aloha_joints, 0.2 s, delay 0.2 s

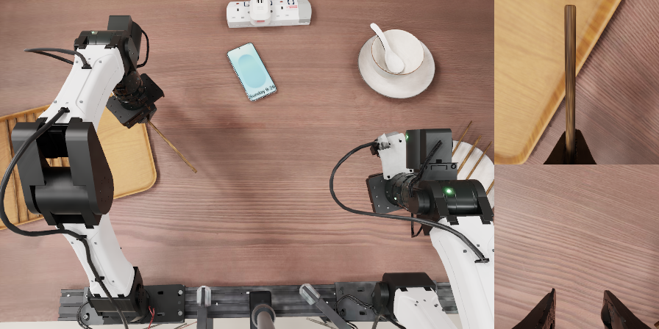R joints 1 58 42 -55 -6 -13, 213 -227 117, 33 10 -94, 24 -97 -2, 27. L joints -3 119 93 -68 1 -43, 381 242 65, -7 -1 -100, 67 -74 -3, 4. Camera 16 18 889, 30 1 -95, -1 -100 -1
[-0.047, 2.071, 1.616, -1.179, 0.019, -0.745, 0.04, 0.017, 1.009, 0.736, -0.952, -0.107, -0.235, 0.28]

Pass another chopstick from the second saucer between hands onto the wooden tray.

[0.107, 2.037, 1.591, -1.149, 0.012, -0.355, 0.00, -0.307, 0.879, 0.638, -1.000, -0.076, -0.180, 0.29]
